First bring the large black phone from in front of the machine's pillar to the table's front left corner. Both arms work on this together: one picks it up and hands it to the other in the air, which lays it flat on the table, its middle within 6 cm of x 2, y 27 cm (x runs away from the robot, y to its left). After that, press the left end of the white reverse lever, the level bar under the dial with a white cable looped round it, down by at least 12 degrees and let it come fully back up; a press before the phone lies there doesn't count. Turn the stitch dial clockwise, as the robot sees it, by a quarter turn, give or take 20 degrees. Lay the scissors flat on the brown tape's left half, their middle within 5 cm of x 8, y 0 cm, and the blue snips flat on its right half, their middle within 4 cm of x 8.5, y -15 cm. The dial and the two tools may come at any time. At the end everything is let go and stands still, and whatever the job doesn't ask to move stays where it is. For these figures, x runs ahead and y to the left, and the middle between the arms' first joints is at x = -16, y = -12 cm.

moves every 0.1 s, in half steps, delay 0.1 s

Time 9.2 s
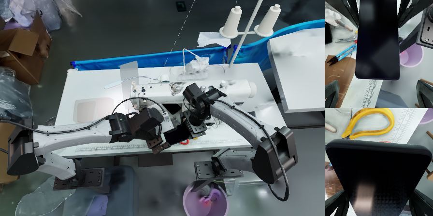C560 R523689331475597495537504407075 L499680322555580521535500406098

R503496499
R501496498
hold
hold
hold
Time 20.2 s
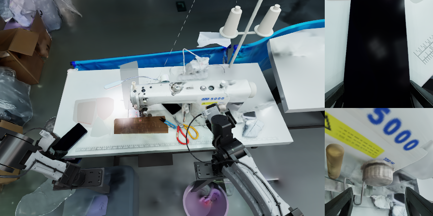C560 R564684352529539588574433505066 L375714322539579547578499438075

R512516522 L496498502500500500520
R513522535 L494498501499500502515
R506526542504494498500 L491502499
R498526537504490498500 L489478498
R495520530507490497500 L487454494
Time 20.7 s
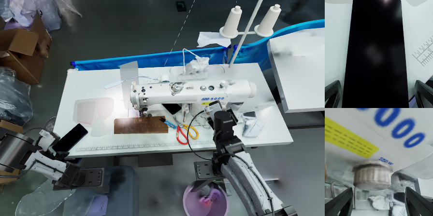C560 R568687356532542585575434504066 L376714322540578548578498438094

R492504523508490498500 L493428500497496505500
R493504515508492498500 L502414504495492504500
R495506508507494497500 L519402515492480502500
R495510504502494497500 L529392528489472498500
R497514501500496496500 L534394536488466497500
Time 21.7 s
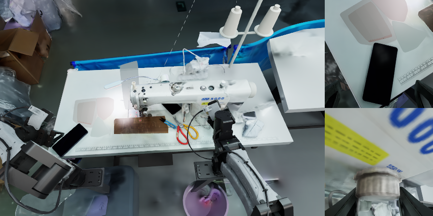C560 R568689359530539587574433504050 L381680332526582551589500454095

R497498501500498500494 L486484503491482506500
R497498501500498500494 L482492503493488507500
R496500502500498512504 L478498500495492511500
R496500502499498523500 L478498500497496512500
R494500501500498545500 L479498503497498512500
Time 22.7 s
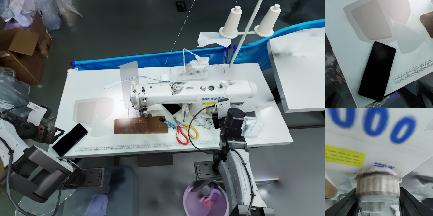C560 R567689359509549587596472506051 L381678332523585548593496463098

R490498501492500590500 L491496506504500505500
R490496501492500590500 L495498504
R490496501492500590500
R492496502493500588500
R492494502494500584500
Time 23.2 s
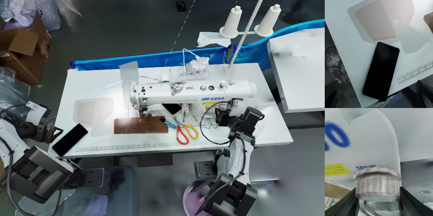C560 R566689359479548585595530506051 L380678333520585549593499462098

R492494502492500578500
R494494501495500563500
R494494501495500552500
R496494502495500537500
R497496501495500530500
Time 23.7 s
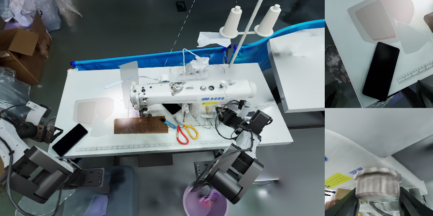C560 R565689359459536584572569505050 L380678333520585549593500462098

R499496502495500518500
R499496502497502512500
R499498502496502507500
R499500502494502506500
R499500502494502506500
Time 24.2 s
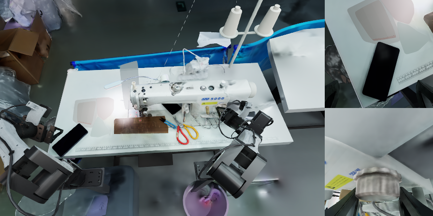C560 R565689359457534584567574505050 L380678333520585549593500462098

R502500501494502506518
R502500501494502506518
R502500501494502506511
R499498502497502505500
hold
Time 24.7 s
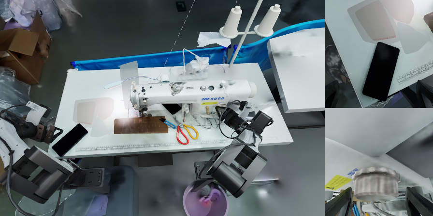C560 R565689359457534584566575503067 L380678333520585549593500462098

hold
R504494493
R507490485
R510486473499498497500
R506484461
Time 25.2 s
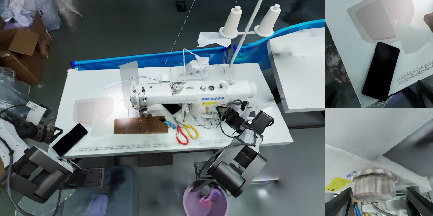C560 R567689358459535584566575500067 L380678333520585549593500462098

R485482457499494483485
R462482456498494470485
R442488460494496453474
R441502467486502444482
R447522471479508451479
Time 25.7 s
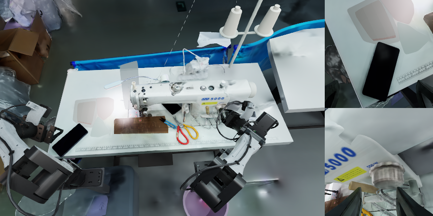C560 R562680353468541585584553506035 L380678333520585549593499462098

R467540474472520458487
R489554481471528464485
R501550487475532465491
R512544496482536462490
R516538501485536460493
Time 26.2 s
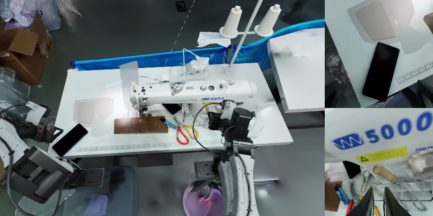C560 R549683350477556580595530507012 L380678333521585549593499462098

R516538512492538457494
R516540522493538455500
R516534534501538458495
R516522546509534463500
R522508547517530478500
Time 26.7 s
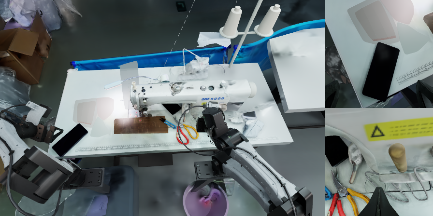C560 R544693350498569573600503499000 L380678333521585549593499462098

R525500547519524489500
R521492535518518497500
R518494521514512500500
R517500511511510498500
R516504505508508495500
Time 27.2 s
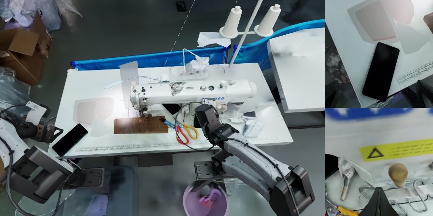C560 R544693356505564576600501493000 L380678333521585549593499462098

R518510502505508496500
R516510501503508495500
R514508500502506497500
R511502502
R506500502
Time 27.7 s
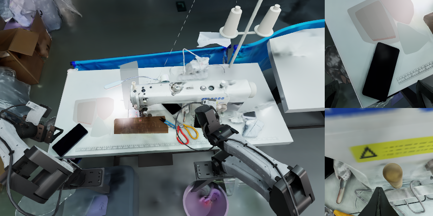C560 R546693356508563577599499490000 L380678333521585549593499462098

hold
hold
hold
hold
R502518494497498498500
R503536488492498497500
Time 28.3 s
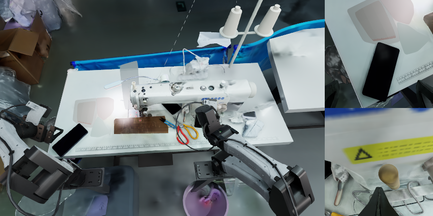C560 R547694356509562578599499489000 L380678333521585549593499462098

R506548480487496494500
R505548474483494494500
R505566470478494493500
R507584467477494492500
R508596462473494490500
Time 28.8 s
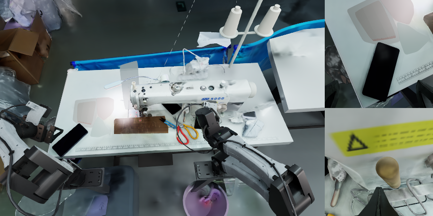C560 R547698356509561579599500488000 L380678333521585549593499462098

R511598457470492491500
R515590448467492488500
R517588437461490487500
R519590429453490484500
R522598421450488482500
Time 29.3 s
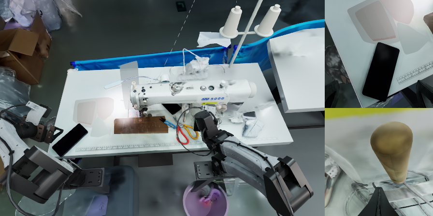C560 R547703356510561579599500488000 L380678333521585549593499462098

R522596421450490482500
R522596421450490482500
R523596420450490482500
R525596421450490482500
R525596421450490482500
R523596420448490481500
R523596420448490481500
R523596420450490482500
R521574430456490484500
R517552440461492487500
R514528449467492488500
R508506462473494490500
R503484476481496493500
R500470488489498495500
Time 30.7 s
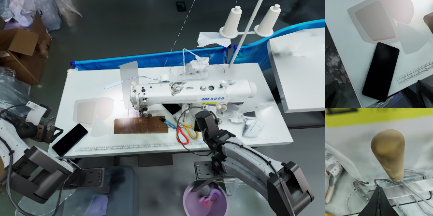C560 R547700355509562578599500489000 L380678333521585549593499462098

R492464483491494496514
R483460475492488497508
R466478442482472495519
R453480422477460495512
R446496413471448493521
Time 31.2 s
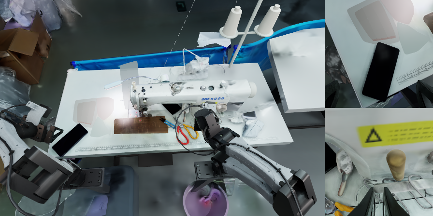C560 R544694352503563578600499497017 L380678333521585549593499462098

R448516407462440490514
R457530415460440488516
R456532420460436488509
R461522435467444493509
R464514446472450496505
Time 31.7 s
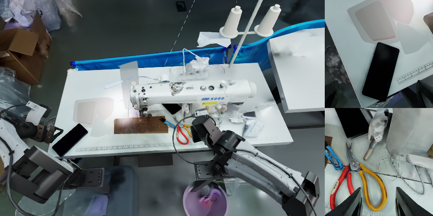C560 R535697340484575564596497528043 L380678333521585549593499462098

R469506456479458499505
R473502461482464498500
R479496470487474499500
R485494476488480500500
R489492481490486501500
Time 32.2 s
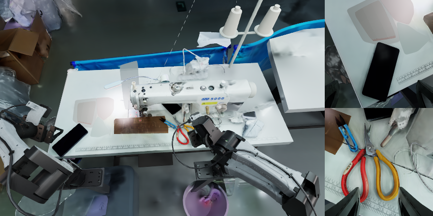C560 R532700335475580554590498544049 L380678333521585549593499462098

R489490484493488500500
R489490484493488500500
R491490485493490500500
R493492488493490500500
R495496490496494500500
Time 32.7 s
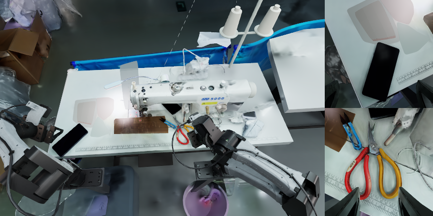C560 R531699334473581552588499547049 L380678333521585549593499462098

R498500492
hold
hold
R501496503
R498496503
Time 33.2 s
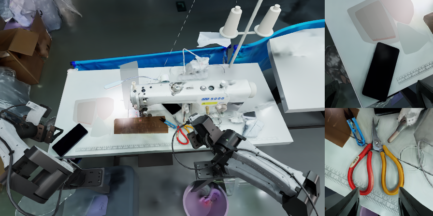C560 R531699332473582550587499549049 L380678333521585549593499462098

R498496503
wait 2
R491512513
R485528524
R475546539
R467564548
R474568540504498505500
R476558534509498508500
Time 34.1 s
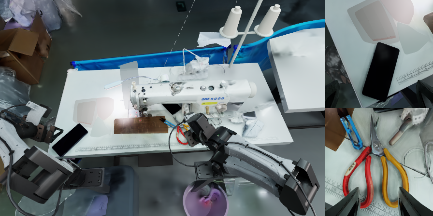C560 R528706336476585547588498548049 L380678333521585549593499462098

R483542522511498509500
R489534514509496508500
R495524508506498506500
R498518503505498503500
R501514503
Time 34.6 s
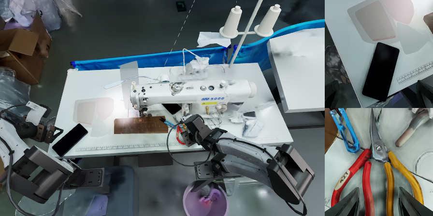C560 R526713339474584548587499549049 L380678333521585549593499462098

R503514499
R508518495
R509518494
R508516495500498500464
R503506499500498500464
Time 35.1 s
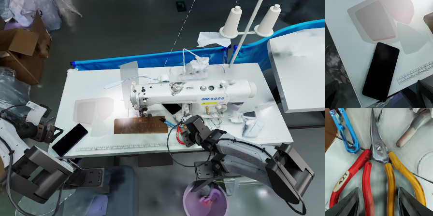C560 R525714339473583548587500549032 L380678333521585549593499462098

R503506499500500500482
R506506499499500497486
R507506497499500497486
R507504497499500497486
R506492494
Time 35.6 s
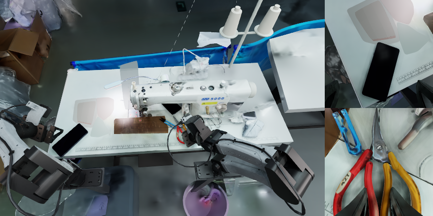C560 R525714339471583549587501550029 L380678333521585549593499462098

R505478492
R501454487
R497430486502502501490
R491420492
R488420500505506503490
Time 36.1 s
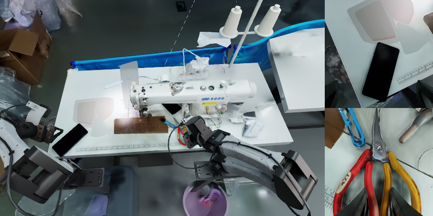C560 R526711336471584547585500552029 L380678333521585549593499462098

R491434499502508501490
R494442498502510501490
R496452502503510502490
R497458508505510503490
R497462512507510504490
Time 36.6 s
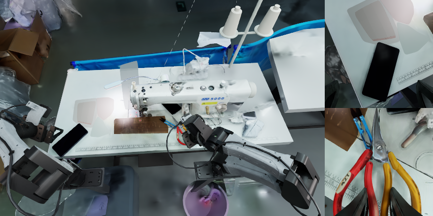C560 R525705334473585545585499553029 L380678333521585549593499462098

R493460515507510507490
R490458515507508507490
R490458515509508508490
R490464515507506507490
R495478508505504503490
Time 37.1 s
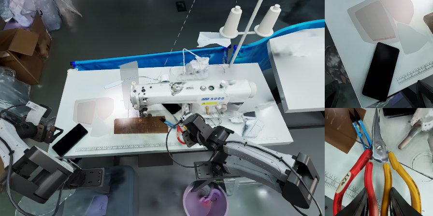C560 R524701335472583548586500550029 L380678333521585549593499462098

R501492503
hold
hold
hold
hold
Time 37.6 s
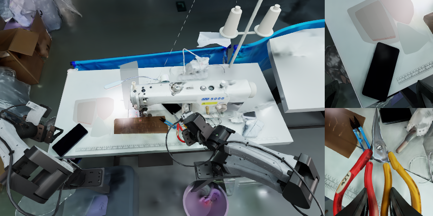C560 R524700336473583549587499549029 L380678333521585549593499462098

hold
R475498498502494501490
R452498493502488501490
R411494490501478503490
R380492494501474506490
R349486503505472510490
R329482507507472514490
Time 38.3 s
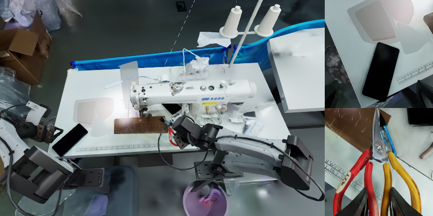C560 R509702331470586541577497563029 L380678333521585549593499462098

R319482515508476517490
R315484521508480517490
R318494528506484516490
R323502531506484513490
R350516537504486512490
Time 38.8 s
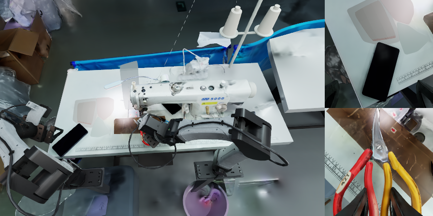C560 R478701334463585537568498573029 L380678333521585549593499462098

R375528539503488509490
R413544539502488508490
R435558539501490506490
R458558528500490504490
R469550523498492506490
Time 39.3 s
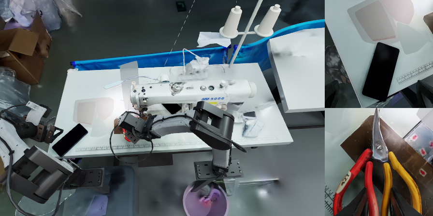C560 R459709341461584538566497575029 L380678333521585549593499462098

R476528511499492509490
R477512506499492509490
R482506503499492509490
R486508503498492506490
R487510501498492506515
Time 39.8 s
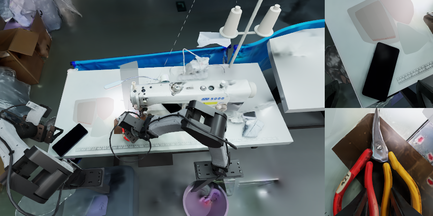C560 R457712343460583538566498575029 L380678333521585549593499462098

R490512501500494504515
R493512500498494503511
R500516496
R508518495
R509514494
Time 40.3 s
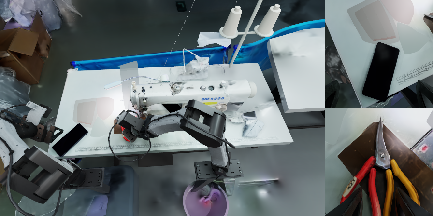C560 R454712344455581537563500577042 L380678333521585549593499462098

R509510494
R509510497
R509510497
R509508497
R509508497
R507508497
R506506499
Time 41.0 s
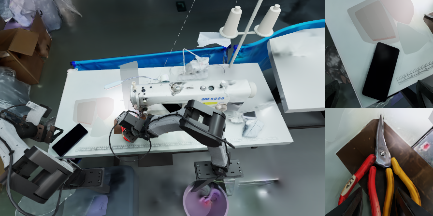C560 R455713343456582536563500578042 L380678333521585549593499462098

R504504498
R504502498
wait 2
R509476494
R515454488
R541438469502500504500
R562418455507500512500
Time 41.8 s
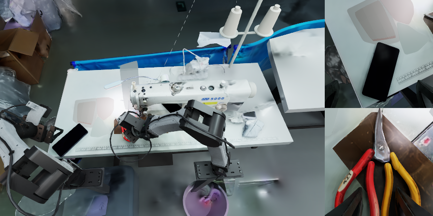C560 R457713343458583535563499578042 L380678333521585549593499462098

R590422446512498518500
R596434447516498522500
R614452478520500525500
R621458511524502530500
R623458546526500533500
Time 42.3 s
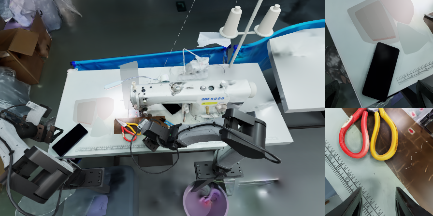C560 R481708331453581536561500580042 L380678333521585549593499462098

R620458568525498535500
R595460563524492532500
R573462549523482527500
R538464529522476521496
R519466519519476519500
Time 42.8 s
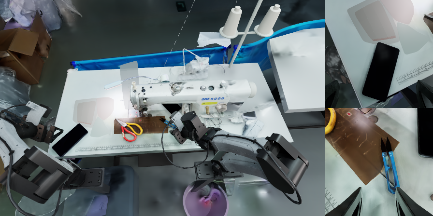C560 R513708344448571548568501573041 L380678333521585549593499462098

R501466510518476516500
R496468509516480515500
R491466511516486512500
R486466507514488511500
R481466507515490510500
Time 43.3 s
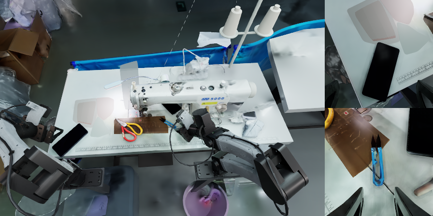C560 R515708344442568545563502578039 L380678333521585549593499462098

R485468509515494510500
R486468510513494509500
R486468510512496510500
R487472509511496509500
R492482509508498505500
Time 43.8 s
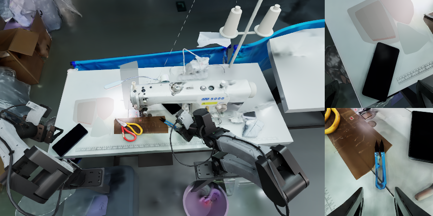C560 R514705345438564546560501580039 L380678333521585549593499462098

R496490507
R498496503
hold
hold
hold
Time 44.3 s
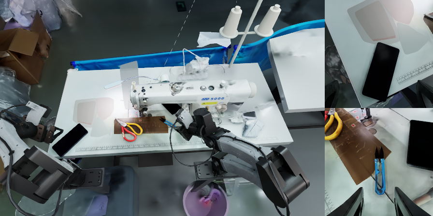C560 R513703346437562547560500580039 L380678333521585549593499462098

hold
R493508507
R483516515
R471530527498500499500
R462538537
R463530543505502503500
R463514550512504508500
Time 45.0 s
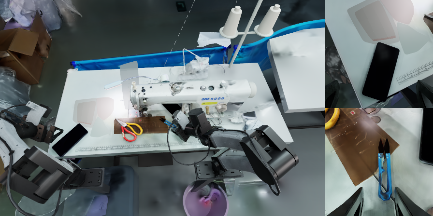C560 R510712346438567541557503582039 L380678333521585549593499462098

R471502545513506509500
R486510529505506503500
R496510517500508500500
R501510510497508498500
R505512508495508497500
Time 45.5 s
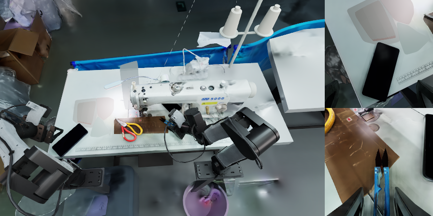C560 R506714351435562544556500583039 L380678333521585549593499462098

R504512505495508497500
R504512505495508497500
R504512505496508495500
R505510503496506495468
R505510503496506495468
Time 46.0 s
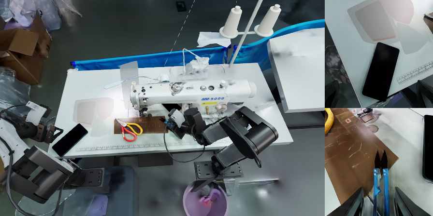C560 R505714352436562545557500582022 L380678333521585549593499462098

R506512499493502496485
R507512497495502497490
R508512495495500497490
R507510493495500497490
R506498490
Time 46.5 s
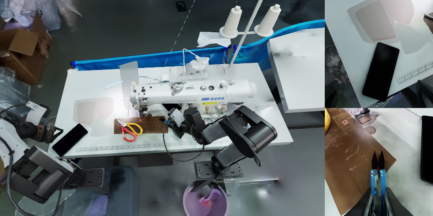C560 R505714352436562546558500581018 L380678333521585549593499462098

R504486486
R504472483498500499490
R501462484
R495458490
R493456496507498504490
